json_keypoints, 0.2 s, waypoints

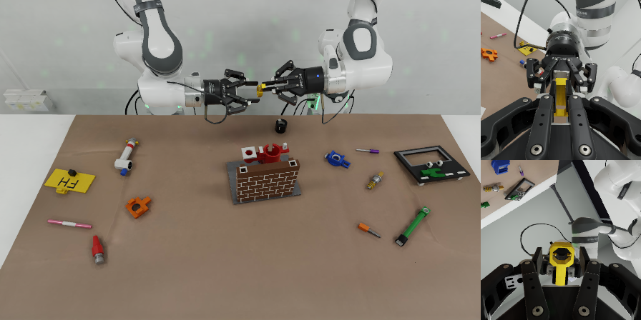R 353 12 295, -15 98 -11, -86 -7 50, 53. L 373 41 332, 0 -99 -17, -82 -10 56, 14. Camera 1058 -40 876, -60 1 -80, 0 100 1
{"right": {"points": [370.9, -106.0, 308.8, 384.4, 14.5, 276.7, 321.5, 9.2, 313.5]}, "left": {"points": [373.3, 159.7, 352.9, 359.4, 39.8, 341.8, 387.1, 43.1, 322.9]}}

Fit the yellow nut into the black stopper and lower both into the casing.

{"right": {"points": [374.6, -126.6, 310.4, 387.8, -5.9, 279.0, 325.3, -11.5, 315.9]}, "left": {"points": [370.7, 175.6, 351.1, 362.5, 56.4, 335.8, 379.1, 58.4, 324.8]}}
